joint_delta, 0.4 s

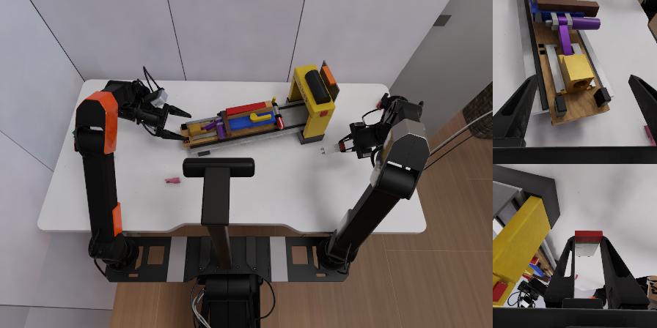R joints -23 102 -78 59 31 51, 296 -360 101, 24 42 -87, -91 -22 -36, 25. L joints -5 129 -98 60 -71 81, 364 138 105, -11 -94 -33, -98 4 21, 96. Camera -178 -37 896, 46 -2 -89, -1 -100 2

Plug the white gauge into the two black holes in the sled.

R541474420528496400475 L514511501524495514501
